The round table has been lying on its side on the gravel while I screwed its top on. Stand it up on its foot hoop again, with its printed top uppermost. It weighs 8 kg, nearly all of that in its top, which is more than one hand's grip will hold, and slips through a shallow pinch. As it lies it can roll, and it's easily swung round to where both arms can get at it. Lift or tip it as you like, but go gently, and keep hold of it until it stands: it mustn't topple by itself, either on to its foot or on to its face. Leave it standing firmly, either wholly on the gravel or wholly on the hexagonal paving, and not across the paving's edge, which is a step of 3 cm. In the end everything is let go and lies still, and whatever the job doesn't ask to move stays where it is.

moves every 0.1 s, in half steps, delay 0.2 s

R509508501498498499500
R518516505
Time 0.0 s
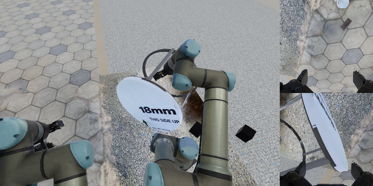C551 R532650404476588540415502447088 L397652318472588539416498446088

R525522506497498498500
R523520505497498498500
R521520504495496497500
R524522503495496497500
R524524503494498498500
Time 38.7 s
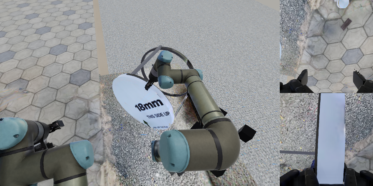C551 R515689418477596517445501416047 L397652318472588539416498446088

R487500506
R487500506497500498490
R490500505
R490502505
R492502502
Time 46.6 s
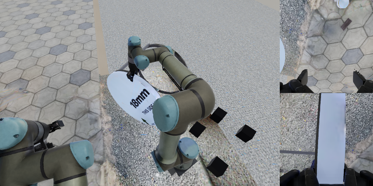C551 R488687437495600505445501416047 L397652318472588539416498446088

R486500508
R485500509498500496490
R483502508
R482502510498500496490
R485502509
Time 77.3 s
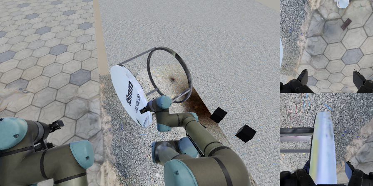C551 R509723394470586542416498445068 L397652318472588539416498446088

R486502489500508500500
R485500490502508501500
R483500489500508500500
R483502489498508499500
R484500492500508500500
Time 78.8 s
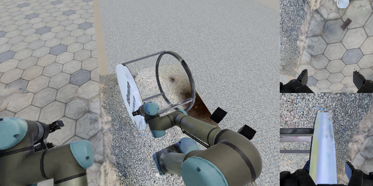C551 R499724388480586547408499462068 L397652318472588539416498446088

R482500495502508501500
R488500497
R489498498499504502500
R490498496500504500500
R488498497
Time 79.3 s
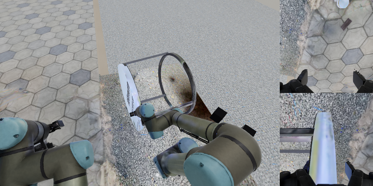C551 R496724387482586548406499467068 L397652318472588539416498446088

R488500497500504500500
R489498498500506500500
R488498497
R491498499
R491500499499502502500
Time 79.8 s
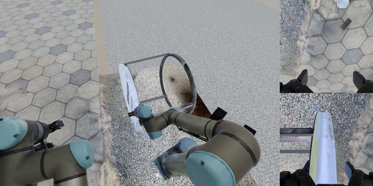C551 R493724386484586549404499471068 L397652318472588539416498446088

R492500497499504502500
R492500497
R494500498
R493498500500502500500
R493498500
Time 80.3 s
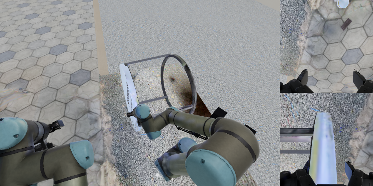C551 R492724385484586548404498472068 L397652318472588539416498446088

R496500500
R496500500502502501500
R494500498
R494500498500504500500
R494500498
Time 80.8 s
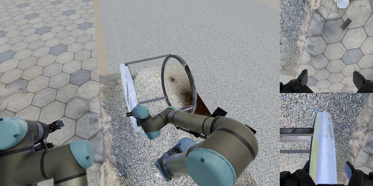C551 R491724385485586549403498474068 L397652318472588539416498446088

R496500500
R494498498
R496498500500502500500
R494500498
hold
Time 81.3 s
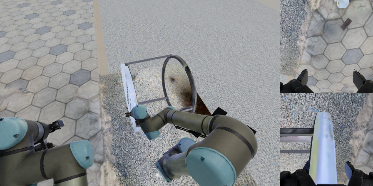C551 R490724385486586549403498476068 L397652318472588539416498446088

hold
hold
hold
R502492497502500501508 L500496512503502499494
R506484494502500501508 L502492523503504499494
R507482493500500500508 L502490527503506499494
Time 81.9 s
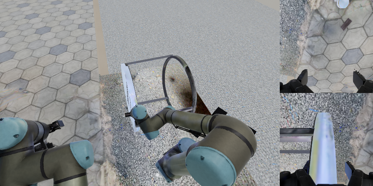C551 R490724385487586549403498476068 L397652318472588539416498446088

R508484491498500499509 L503490528504506500492
R507482493500500500509 L502490530504506500492
R508478491502500501509 L503490533506506499493
R507480493 L503492533504506500500
R508480491 L503490533506506499500
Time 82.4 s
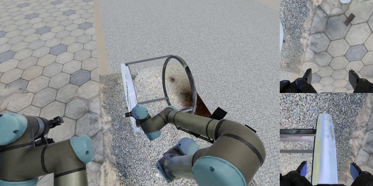C551 R491719383486586549403498476085 L398650325475587543414500449074

R504486493 L502492523504506500500
R502484497 L501494524503506499493
R501482498 L502494527504506500493
R501476498500502500500 L502496534504506500493
R501474498 L505492534504506500500
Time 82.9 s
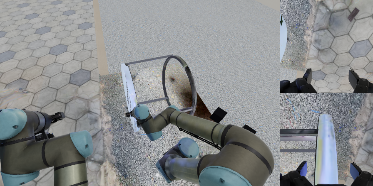C551 R492716381486586549403498476085 L398649331477585547412501453067

R501476498 L505492534504506500500
R501476498500502500500 L505492534506508499500
R501476498 L502492534507508500500
R501478498 L502492530504506500500
R502478504499504502500 L502494530504506500493
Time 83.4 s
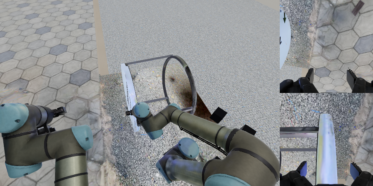C551 R493711380487586549403498478085 L399648338480583552409503459067

R502478508497506501500 L504496531504506500493
R502476511497508501500 L504496535506508502494
R502478511497508501500 L504496535506508502500
R504478512499508502500 L504496535504508500500
R502476511499508502500 L503496533506506499500
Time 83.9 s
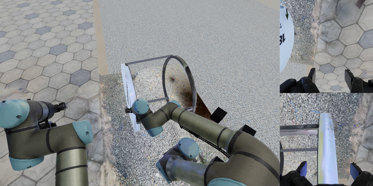C551 R493706382489587548402497482085 L400647345482581556407504463061

R502476511499506502500 L503496533506506502500
R504478509499506502500 L504496531506506502500
R504482512499506502500 L504500531504508500493
R502482511497508501500 L504500531504508500493
R503482514498508499500 L502498534506508502493
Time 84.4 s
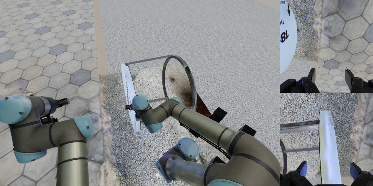C551 R494701384490587548401496487085 L401646353485578560405505469057

R506482513498508499500 L505498534506506502500
R506482513499508502500 L505502534504508500500
R506482513499510502500 L505500534506508502500
R503482514499510502500 L504500535506508502500
R504484512498508499500 L504498531506506502500
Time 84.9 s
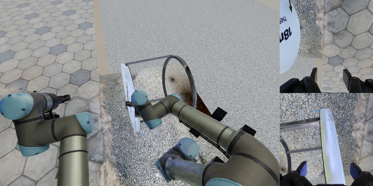C551 R495698386493588547400495493085 L401646360488576564403506475054

R504484512497506501488 L505502529504506500493
R506486513497506501488 L504500531506508502493
R505486515499508502489 L505500534506508502493
R506484513499510502500 L504500535506508502500
R506484513499510502500 L505500534506508502500
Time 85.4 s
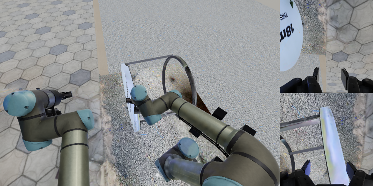C551 R496694389495589546400495499073 L402646367490573568402506480046

R508484514497508501500 L504500535506508502500
R505486515498508499500 L505500534506508502500
R506488513498508499500 L502500530505506503500
R506488513500508500488 L505500529505506503494
R506488513499508502488 L504502531505508503494
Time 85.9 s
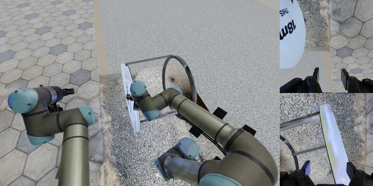C551 R497691392498589545400495506073 L403646374494569572401505486046

R506486513499508502488 L506502535506508502494
R508486514497508501500 L505502534508508503500
R508486514498508499500 L505500534508508503500
R508488514498508499500 L505502534508508503500
R506488513500508500500 L505504534506508502500
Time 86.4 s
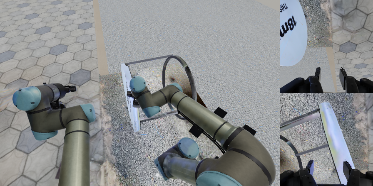C551 R498688395500590544401494512061 L404647382496565576400504492040

R506488513499508502500 L504502531506506502500
R506488513499508502488 L506502532505508503493
R508488514497508501488 L506502532507508504493
R508488514498508499489 L507500533507510504493
R508488514498508499500 L507502533508508503500
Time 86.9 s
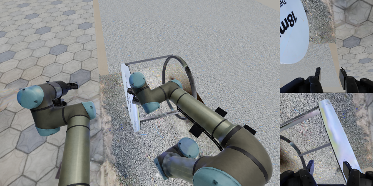C551 R500686397502590543402494518049 L405648389500562578400502498033

R508488514500508500500 L507502533508508503500
R508488514499508502500 L505502534508508503500
R508488514499510502500 L506504535507510504500
R507490511500508500500 L505502529507508504500
R508490514500508500488 L505502529507508504493
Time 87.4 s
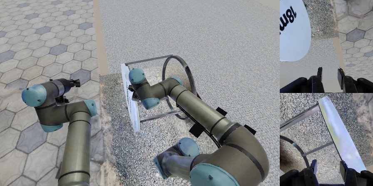C551 R501683400505591541403494525049 L407648397504557582400499506033

R509490515498508499488 L507502530508508503493
R510488518497510501489 L506504535508508503493
R509488515498508499500 L507504533510508504500
R509488515500508500500 L507502533508508505500
R509488515500508500500 L507502533508510505500
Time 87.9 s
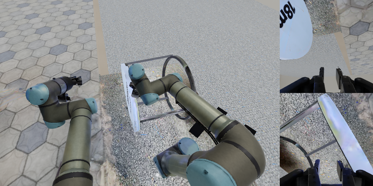C551 R503681403507591540405494531037 L408649403507553585401496511026

R511488516499510502500 L507502533507508504500
R507492511500506500500 L504502524505506503500
R507492511500506500488 L507502523505506503493
R509492513498508499488 L507502526508508505493
R512488519498510499488 L507504533510510506493
